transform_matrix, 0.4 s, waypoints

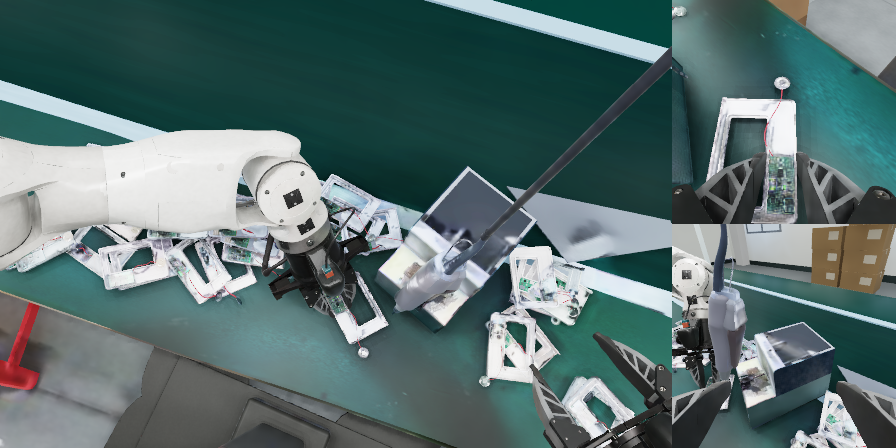R 284 -315 230, 66 64 -39, 68 -73 -6, 82. L 290 -51 23, -40 -42 -81, -73 68 1, 23. Camera 185 -83 832, 27 9 -96, 32 -95 0
right matrix: 0.328 0.678 0.657 0.284 0.226 -0.732 0.642 -0.315 0.917 -0.062 -0.394 0.230; gripper: 0.082
left matrix: -0.553 -0.731 -0.400 0.290 -0.598 0.682 -0.421 -0.051 0.581 0.007 -0.814 0.023; gripper: 0.023

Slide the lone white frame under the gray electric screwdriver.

right matrix: 0.238 0.871 0.430 0.304 0.132 -0.468 0.874 -0.239 0.962 -0.151 -0.226 0.232
left matrix: -0.279 -0.937 -0.211 0.268 -0.760 0.350 -0.547 -0.091 0.586 0.007 -0.810 0.025; gripper: 0.000
